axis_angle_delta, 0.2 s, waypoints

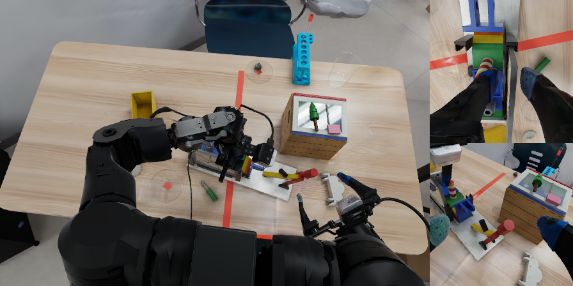R 191 -182 211, 83 49 -26, 54 -83 15, 93. L 254 2 126, -3 -16 -99, -97 23 0, 23. Camera -6 22 863, 38 5 -92, 13 -99 0

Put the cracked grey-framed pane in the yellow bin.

left position: -0.2 -0.1 -0.4; rotation: -0.28 0.83 0.48 0.6; gripper: 0.0
